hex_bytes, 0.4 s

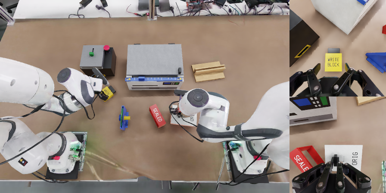R 181 840 174, 1 100 4, 99 -1 -14, 12. L -286 879 328, 18 97 15, 65 0 -76, 85. Camera 938, -2 95 32, 100 2 0

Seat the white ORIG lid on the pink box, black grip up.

8188057BA80B83C816FE7800800800800800800002
